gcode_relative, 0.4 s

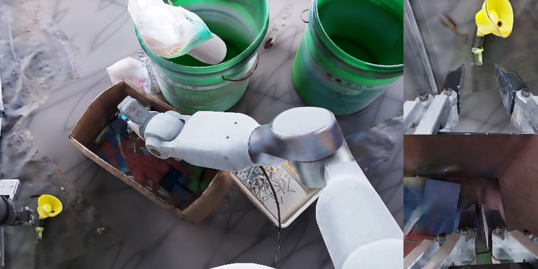R 571 53 31, 52 26 -81, 60 -79 13, 8. L 337 350 103, 0 0 -100, -21 -98 0, 33. Camera 103 -26 1188, 31 -7 -95, -24 -97 0

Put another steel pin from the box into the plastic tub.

T1 G91 G1 X-0.2 Y0.1 Z-3.0 A0.1 B-0.1 C0.0 S0.0
T2 G91 G1 X0.0 Y0.0 Z0.0 A0.0 B0.0 C0.0 S31.6
